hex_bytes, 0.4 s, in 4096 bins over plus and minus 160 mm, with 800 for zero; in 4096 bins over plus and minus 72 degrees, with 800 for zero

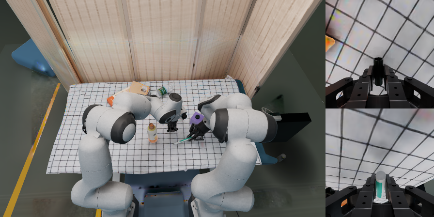R 159 1163 547, -65 72 -25, 36 0 -93, 13. L 34 1161 614, -7 100 -5, 51 -1 -86, 15. Camera 1219, -1 83 56, 100 1 0

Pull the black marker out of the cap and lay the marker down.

8C07FE8C88047FE804FEA8178009138057F87FAFFF
